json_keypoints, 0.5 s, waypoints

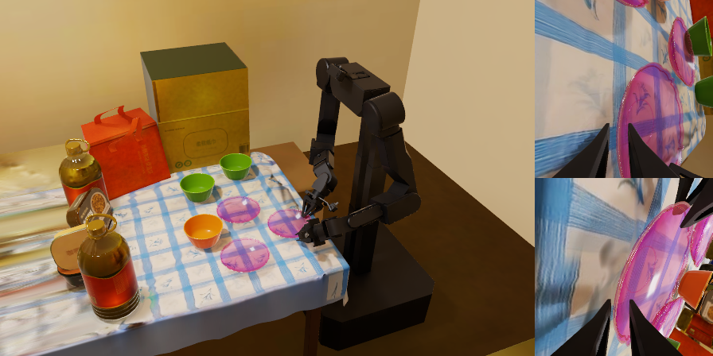R 256 131 37, 67 24 -71, 66 24 71, 18. L 332 245 37, 56 -58 -59, 1 -71 70, 18. Camera 908 1487 1243, -28 -78 -56, -94 34 0
{"right": {"points": [176.0, 102.0, 121.6, 243.6, 126.1, 23.6, 268.8, 135.0, 50.4]}, "left": {"points": [264.6, 313.9, 107.7, 332.5, 231.0, 50.4, 332.2, 258.0, 23.6]}}

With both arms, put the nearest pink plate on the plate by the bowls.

{"right": {"points": [174.3, 104.3, 120.5, 247.3, 130.3, 28.3, 260.6, 135.3, 42.4]}, "left": {"points": [264.6, 313.1, 104.5, 332.7, 236.8, 41.0, 332.5, 251.0, 26.9]}}
